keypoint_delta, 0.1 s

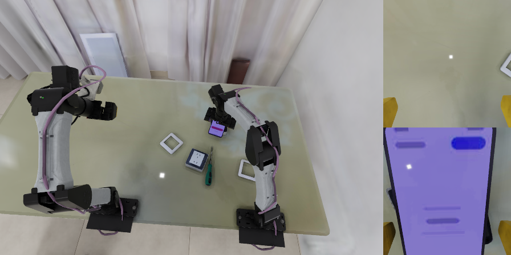R 164 858 519, 7 98 16, 94 -1 -35, 94. L -324 608 415, 4 87 48, 99 1 -10, 94. Camera 914, 2 87 50, 100 -3 0

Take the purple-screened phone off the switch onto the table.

R500500500504500499496500502
